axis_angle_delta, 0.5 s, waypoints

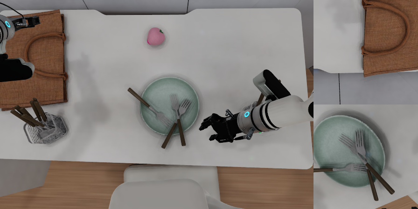R 208 -113 180, -13 53 -84, -66 -67 -33, 38. L 506 389 303, 58 20 -79, -11 98 17, 61. Camera 158 -9 889, 18 6 -98, -1 -100 -6

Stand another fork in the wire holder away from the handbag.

right position: -2.4 4.1 -2.6; rotation: -0.33 -0.39 0.86 36.0; gripper: 3.9
left position: 0.0 0.0 0.0; rotation: -0.40 0.43 0.81 0.1; gripper: 6.2
